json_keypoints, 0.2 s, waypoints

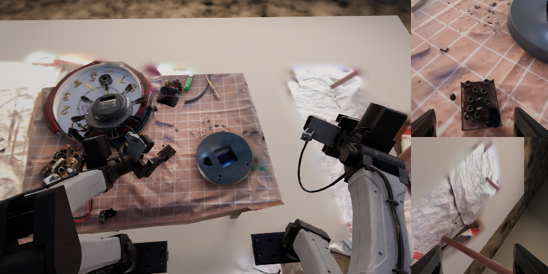R 274 -376 172, 66 -31 -68, 61 -29 73, 58. L 305 157 50, 52 -68 -52, -79 -61 1, 64. Camera 0 -1 702, 47 -1 -88, -7 -100 -2
{"right": {"points": [194.5, -338.6, 253.0, 250.1, -365.1, 143.0, 297.9, -387.6, 200.0]}, "left": {"points": [242.0, 239.0, 112.1, 271.3, 131.7, 50.5, 337.8, 183.3, 49.7]}}

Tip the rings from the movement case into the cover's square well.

{"right": {"points": [194.0, -339.8, 254.6, 249.2, -368.1, 144.7, 296.8, -390.9, 202.2]}, "left": {"points": [240.5, 231.8, 101.1, 272.7, 125.8, 38.4, 338.0, 180.5, 37.4]}}
